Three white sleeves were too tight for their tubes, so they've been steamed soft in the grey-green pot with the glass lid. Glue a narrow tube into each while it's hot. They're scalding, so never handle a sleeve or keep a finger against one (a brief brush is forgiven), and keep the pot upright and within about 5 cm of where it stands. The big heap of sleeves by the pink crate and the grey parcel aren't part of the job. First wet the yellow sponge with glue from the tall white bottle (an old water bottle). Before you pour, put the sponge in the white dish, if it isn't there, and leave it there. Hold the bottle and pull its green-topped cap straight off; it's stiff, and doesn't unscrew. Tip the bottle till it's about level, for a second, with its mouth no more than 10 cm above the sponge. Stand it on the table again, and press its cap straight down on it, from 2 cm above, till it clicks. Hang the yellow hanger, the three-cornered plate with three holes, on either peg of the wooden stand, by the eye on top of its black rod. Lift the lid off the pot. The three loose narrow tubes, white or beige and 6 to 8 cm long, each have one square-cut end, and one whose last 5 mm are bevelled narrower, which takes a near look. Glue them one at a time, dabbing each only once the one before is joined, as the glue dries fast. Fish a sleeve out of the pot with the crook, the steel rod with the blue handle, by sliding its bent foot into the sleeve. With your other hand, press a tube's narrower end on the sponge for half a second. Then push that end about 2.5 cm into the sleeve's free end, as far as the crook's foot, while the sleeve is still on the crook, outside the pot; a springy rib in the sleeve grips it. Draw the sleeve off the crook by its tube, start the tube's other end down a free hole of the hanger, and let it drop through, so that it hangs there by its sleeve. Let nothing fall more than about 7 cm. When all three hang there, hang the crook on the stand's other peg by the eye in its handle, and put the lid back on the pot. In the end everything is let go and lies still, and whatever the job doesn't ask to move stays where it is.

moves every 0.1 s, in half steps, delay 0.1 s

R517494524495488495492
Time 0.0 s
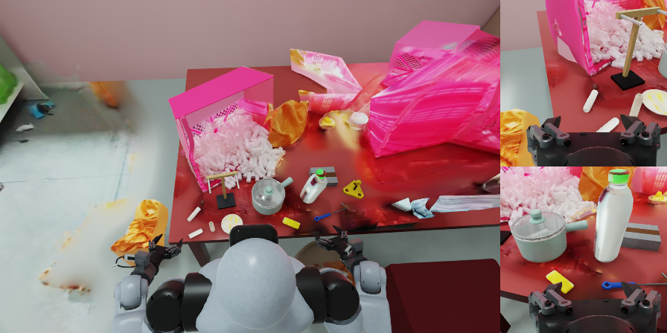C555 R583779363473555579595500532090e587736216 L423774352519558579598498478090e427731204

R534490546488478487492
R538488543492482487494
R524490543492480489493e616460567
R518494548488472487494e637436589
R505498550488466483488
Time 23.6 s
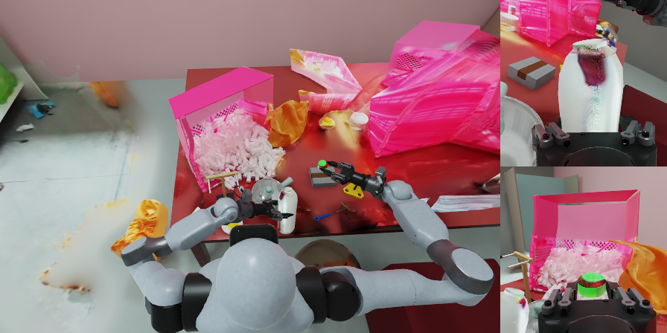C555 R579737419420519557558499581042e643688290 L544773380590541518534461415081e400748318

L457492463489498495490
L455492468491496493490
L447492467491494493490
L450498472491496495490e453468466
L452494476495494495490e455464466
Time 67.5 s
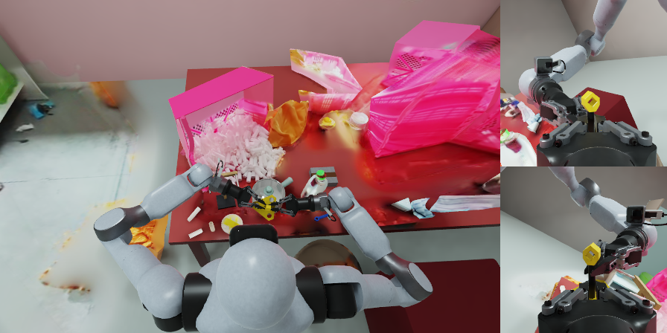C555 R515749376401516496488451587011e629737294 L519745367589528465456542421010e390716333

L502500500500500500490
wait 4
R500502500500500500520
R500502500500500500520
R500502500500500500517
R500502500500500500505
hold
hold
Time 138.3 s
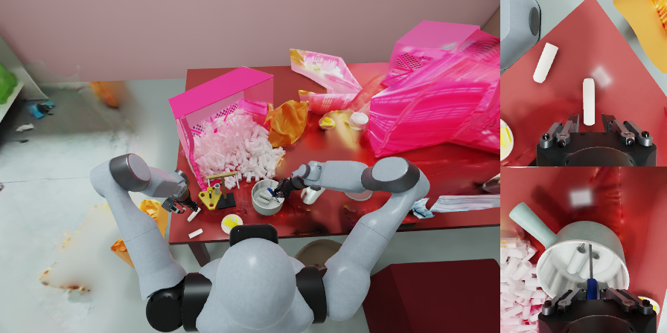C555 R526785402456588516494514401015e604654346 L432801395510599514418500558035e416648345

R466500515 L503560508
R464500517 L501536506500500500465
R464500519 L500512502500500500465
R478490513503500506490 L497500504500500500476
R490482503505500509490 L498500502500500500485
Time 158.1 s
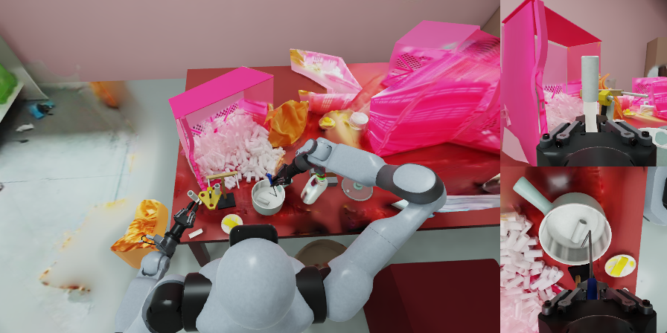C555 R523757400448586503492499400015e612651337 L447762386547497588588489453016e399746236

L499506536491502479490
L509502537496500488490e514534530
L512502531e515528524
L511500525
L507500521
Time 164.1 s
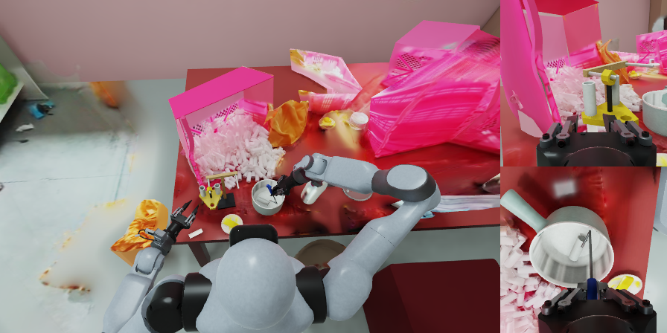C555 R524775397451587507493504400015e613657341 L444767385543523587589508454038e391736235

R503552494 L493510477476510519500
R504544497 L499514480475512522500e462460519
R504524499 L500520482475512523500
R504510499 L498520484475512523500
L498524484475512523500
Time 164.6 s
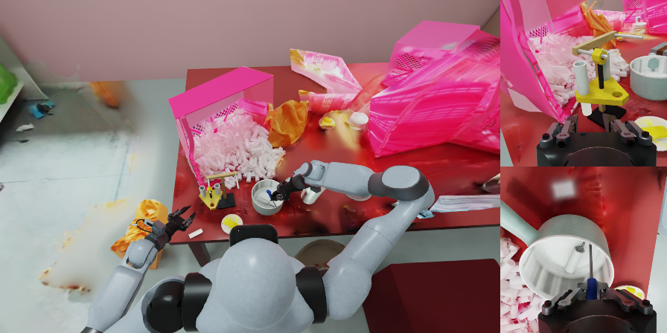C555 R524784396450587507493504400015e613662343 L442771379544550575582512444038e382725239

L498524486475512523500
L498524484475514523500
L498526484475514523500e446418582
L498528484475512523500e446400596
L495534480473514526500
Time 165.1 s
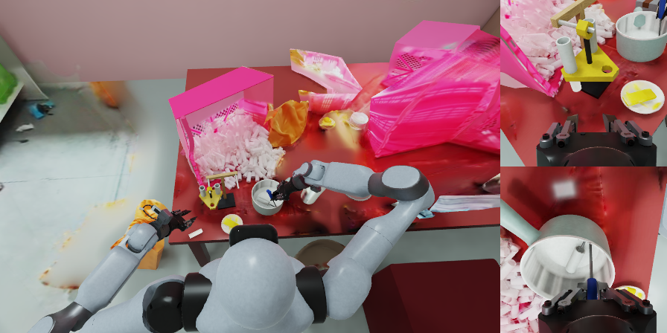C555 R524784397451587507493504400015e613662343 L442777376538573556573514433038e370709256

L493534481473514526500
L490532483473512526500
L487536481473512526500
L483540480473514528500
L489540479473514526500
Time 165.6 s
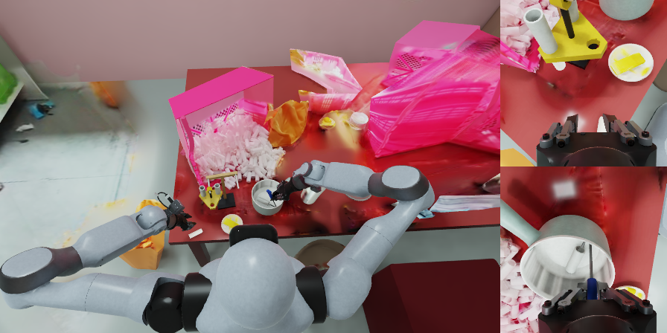C555 R524784397451587507493504400015e613662343 L440786371524592530561510421038e369671293

L490536483473512526500e570410636
L492534485475510523500e579418627
L485530490481510523500
L488528487484508516500
L495516495491504509500e551466554
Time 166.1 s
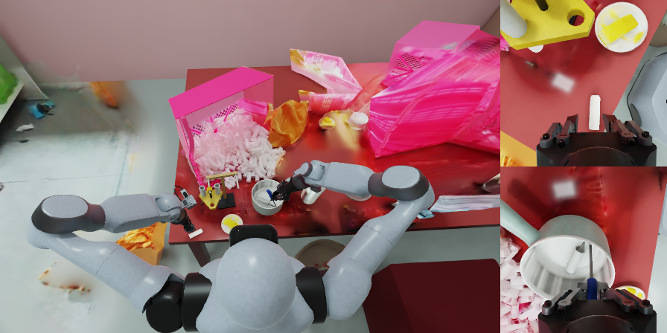C555 R524784397451587507493504400015e613662343 L439792368508599511552505415038e382655318

L497512496493502507500e559460553
L489512495491504509500
L491514495491504509500
L493514495491504509500e559476547
L497512494491504509500e571470549
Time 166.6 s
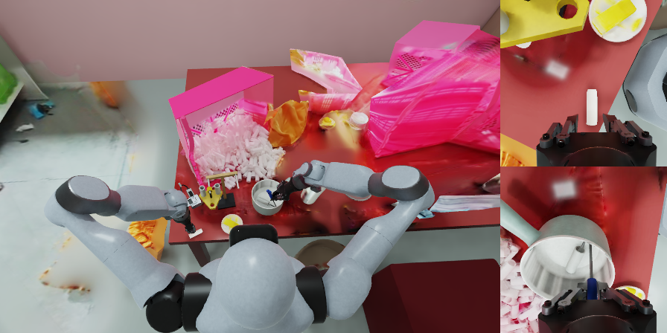C555 R524784397451587507493504400015e613662343 L439796366502600503549502413038e393650329

L489512495491504511500
L492510497495502505500
L496506499e533486518
Le530486512
L492500501
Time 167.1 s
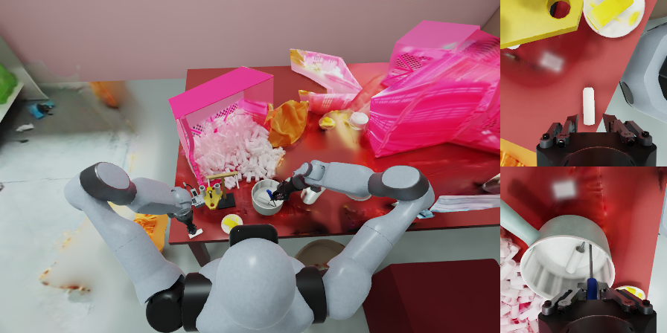C555 R524784397451587507493504400015e613662343 L438797365498600499547500412038e404646336

L496502501
hold
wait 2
R491500505502498500490 L500524500
R481500511 L500548498
R472498514 L499562494e524540543
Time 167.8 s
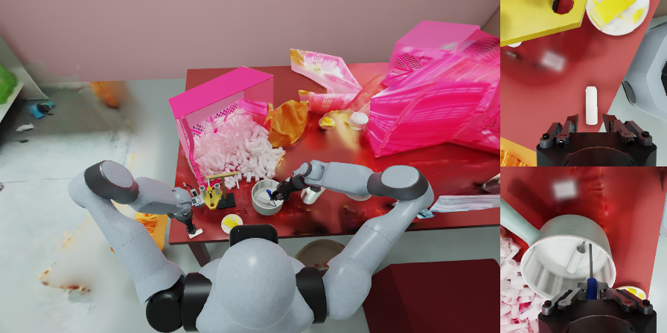C555 R523784397451587507494505400015e611662345 L438802366497600499547501412038e406647339

R468498518 L502562498e528540543
R464498519 L496538497500500502462
R464500519 L497514496500500502462
R479490511503498504490 L500502498500500500473
R495480505505498509490 L500500498498500500485
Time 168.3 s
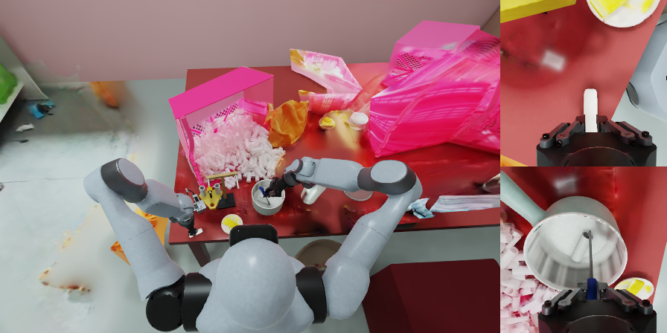C555 R515784401450586508494505400015e608663348 L438809366497600500547501412016e410652345

R508470499506500515490 L500500498498500500485e521492507
R513468494506500515490 L500502500500500500485e523492509
R513478494504500512490
R509480495501500510490
R509482495501500508490
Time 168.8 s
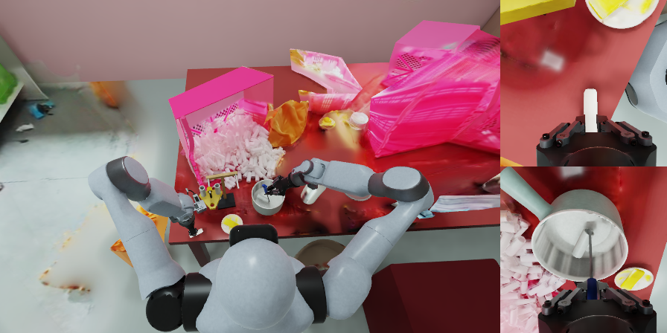C555 R518777401440580511493509401015e614664343 L438809366497600499547500412016e412652346

R510484499503500508490
R506486497501498506490
R506488497501500506490
R506486501e518510485 Le511496505
R508488499501500504490 Le513496504
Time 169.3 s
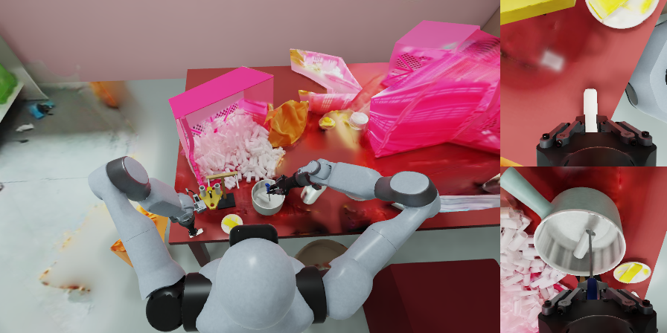C555 R520774401437576513493510401015e618665339 L438809366497600499547500412016e412651346

R501488496501498506490
R502494498
hold
hold
hold
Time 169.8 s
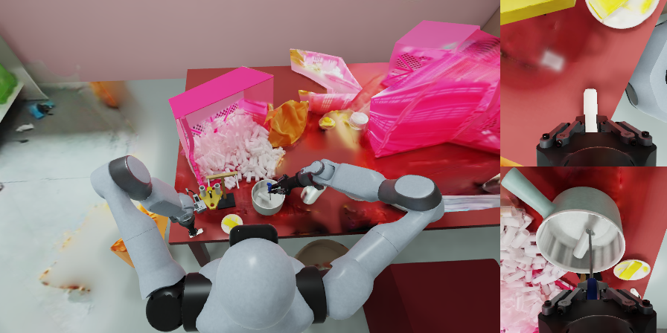C555 R521773401435575512493511401015e620666337 L438809366497600499547500412016e414651346

hold
hold
hold
hold
hold
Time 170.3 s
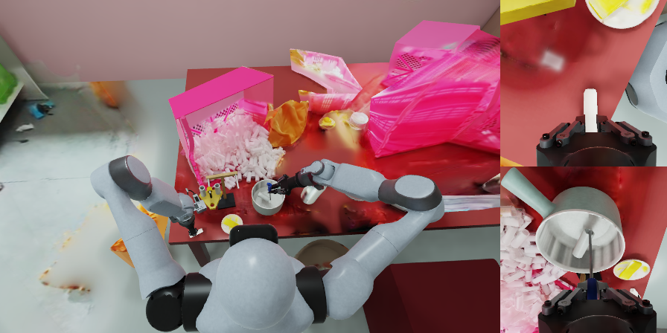C555 R521773401435575512493511401015e621666336 L438809366497600499547500412016e413650345

hold
R512464502499500508490 L499464496502502498490
R525428503500498516490 L499428494503506496490
R530414510502500518490 L507438491510512485490
R525422505500500516490 L510468483515518478490e440478439
R516450502499500510490 L503490473508512483490
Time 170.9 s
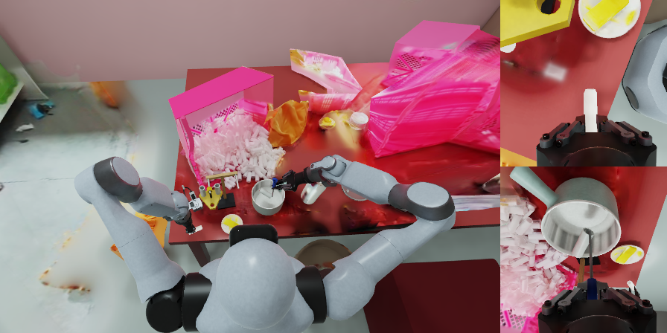C555 R525760400427568510494509401015e626667329 L439800365505600505540502409016e409643338

R499470480501504506490e527516462 L507490479510514483490
R484478452501506508490e535524447 L510486483515520476490
R469484432501506508490 L507486473513520476490
R466494428501504504490 L505488475511518478490
R470500437501502504490 L506490483510514483490
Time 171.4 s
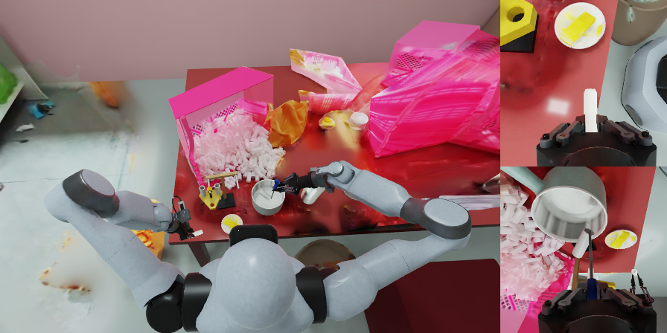C555 R523754391424563515489509401015e633670318 L440796359525596513525507403016e397643327

R472508439501504504490 L504490483510514483490
R473518435501506504490 L508486483513518478490
R477514447 L502490486510512485490e463516461
R482528456499504504490e512530480 L499492490510512487490e463518463
R484546458501508504490e512534482 L507488489516518482490
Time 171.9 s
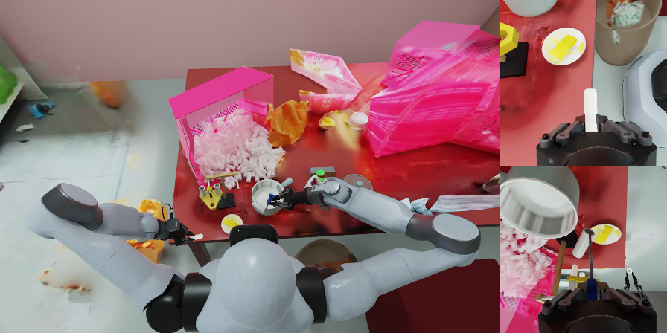C555 R517757378422560519484511402015e637676310 L442794354544588518511514402016e387646317

R486542457497506504490 L501494492512512486490
R487544463497504504490 L499494494513510490490
R492558469499506504490 L503490496517514490490
R493558465496504503490 L501494494515512490490
R495530476 L499494496521514491490
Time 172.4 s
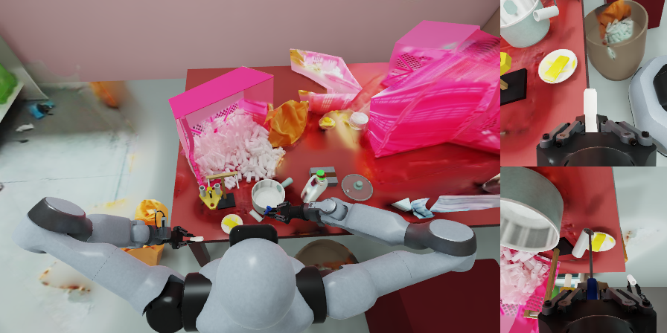C555 R514770369421557523478508403015e639680309 L442792352556580522500526404016e381651310

R497508492 L502492498527518492490
L502494498529518494490
L503494504532518496490e462540444
L503494504534516498490e464542442
L503494508536514499490
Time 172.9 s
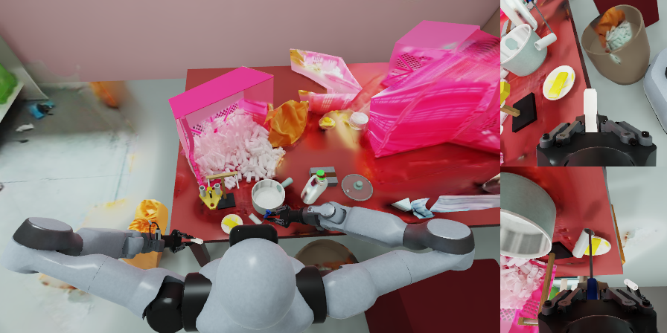C555 R514771369421558522478508403015e638681310 L443791351564569532486552416016e373658300

L505494505534514501490
L507494505535514503490
L509494507537512505490
L513494504537512505490
L519494504535510507490
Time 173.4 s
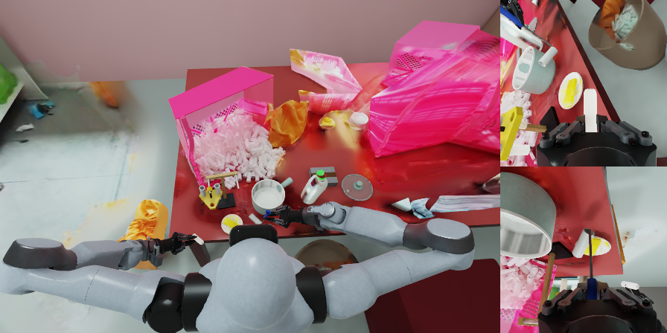C555 R514771369421558522478508403015e638681310 L444791352567560544474574438016e369665292

L519494506536508509490
L523490503536508509490
L520492501536508509490
L521494503536510509490
L521496503536510509490
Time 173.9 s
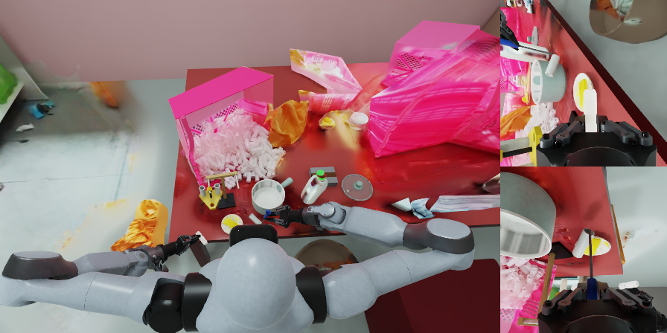C555 R514771368421558522478508403015e638681310 L448790354566549557461587471016e366674285

L522494511536508511490
L522496513536506511490
L524496517536508513490
L523498519534508514490
L523496525534506516490
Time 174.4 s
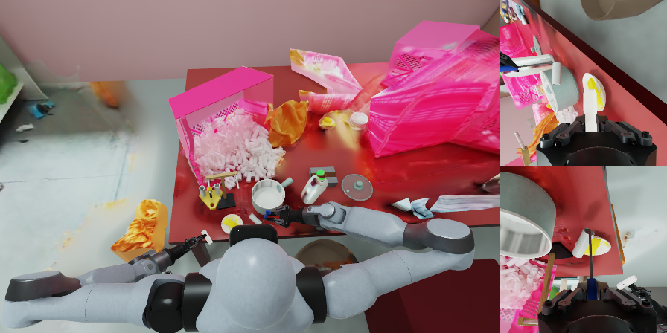C555 R514771368421558522478508403015e638681310 L453790357566538565450587500016e365687276

L524498529536506515490
L527494533536506515490
L525498537536504515490
L529498537535504518490
L529500538535504518490
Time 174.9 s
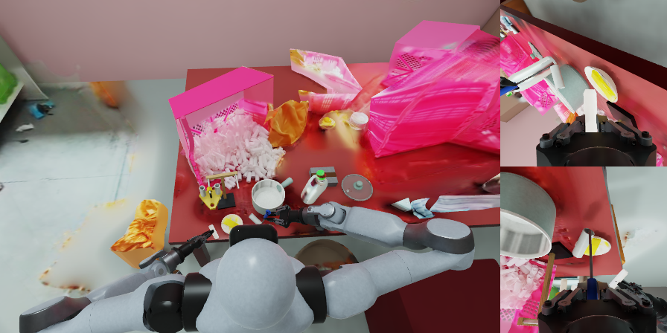C555 R514771368421558522478508403015e638681310 L460791364566527570439573530016e368708263

L534498540535506518490
L532502540533504520490
L532500540535504520490
L536500540535506520490
L534504540533506520490
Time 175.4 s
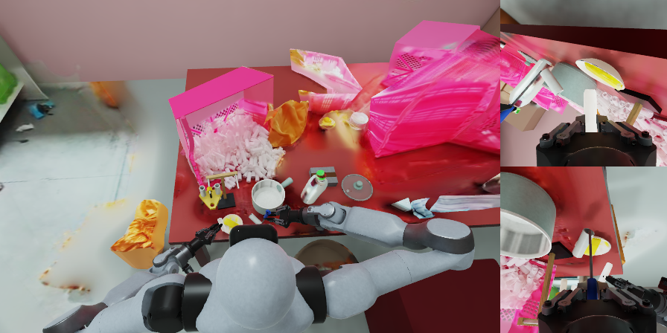C555 R514771368421558522478508403015e638681310 L470791374567516573429545555016e375728260

L534502540533504518490
L529506537530504516490
L526512531526504515490
L511508521513502508490
L503514510
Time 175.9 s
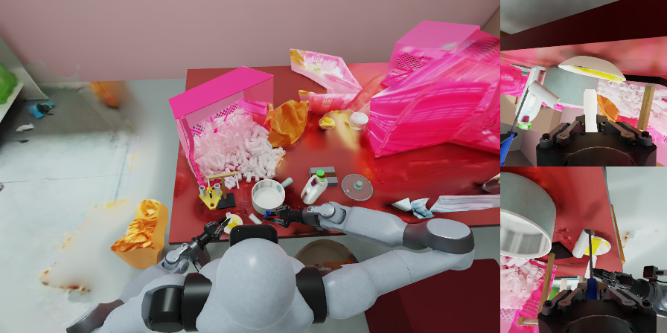C555 R514771368421558522478508403015e638681310 L476793381568508573428522565016e382740262

L501520504502500502490e519522493
L502524502e521526491
L499520504
L497516504
L498512502
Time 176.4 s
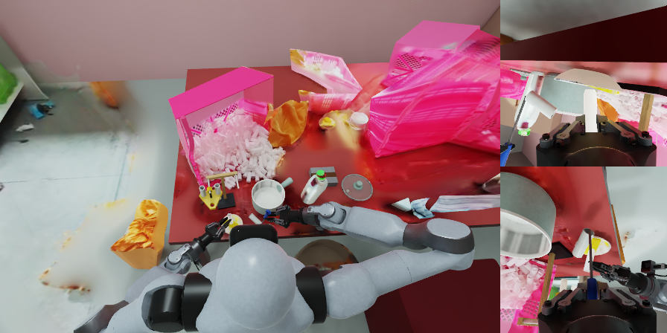C555 R514771368421558522478508403015e638681310 L476798382568508573427520566016e385744262

L500510502
L500510502
L500512502
L500510500
L500508500e509508493
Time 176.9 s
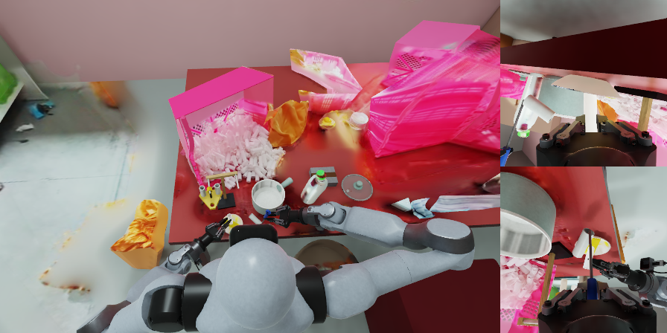C555 R514771368421558522478508403015e638681310 L477799383568507573427520566016e386746262

L500508498e507506493
L498508498
L498508498
L498508498
L498508498
L498506498
L498506498
L498506498
L498506498
L498486498
L498464498
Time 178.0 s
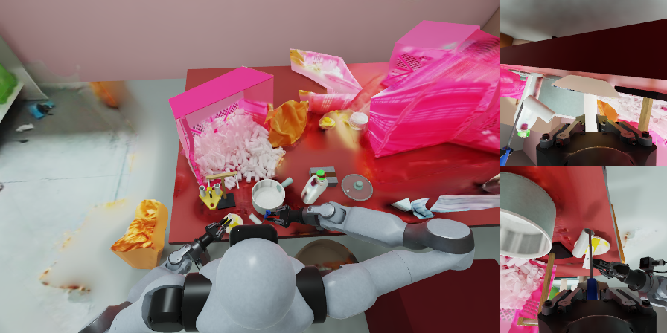C555 R514771368421558522478508403015e638681310 L477799383568507573427520566016e387747261

L504450501495498491490
L515444508491496481490
L522460511484494474490
L524472513482494468490
L526478515480494468490
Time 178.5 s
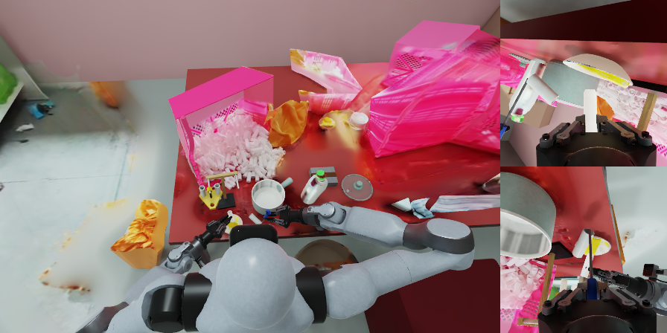C555 R514771368421558522478508403015e638681310 L479793383566507574429537560016e386745260

L522482517480492468490
L522478517482492468490
L524478517480492468490
L522478517480492468490
L523476519481492466490
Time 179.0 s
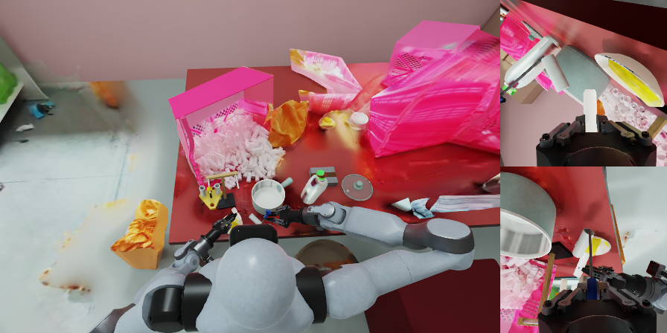C555 R514771368421558522478508403015e638681310 L485792385563505578440567544016e392751259

L520480517482494470490
L516482516485494476490
L510482515489494481490
L507482509494496489490
L507484509494496489490
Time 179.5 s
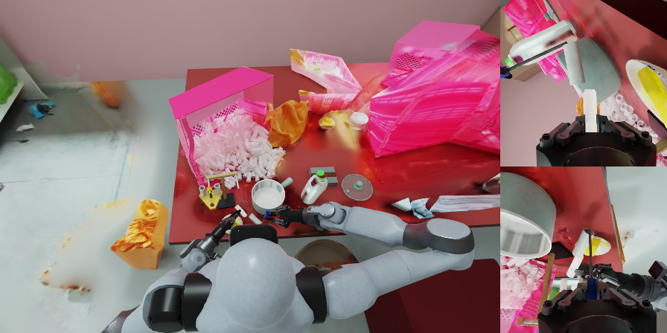C555 R514771368421558522478508403015e638681310 L490790388560505580454584529016e398756258

L510484511492496485490
L511486511490496483490
L510484511492496483490
L505484507497498490490
L501488506
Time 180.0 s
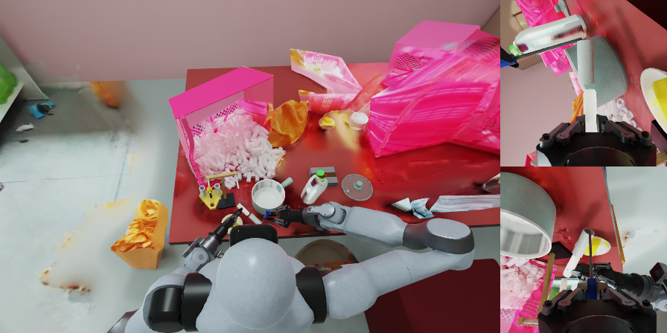C555 R514771368421558522478508403015e638681310 L492789389558504581464591521016e400758258

L499490504
L499490504
L499490504
L499490504
L499490504
L499490504
L499494504
L498496502
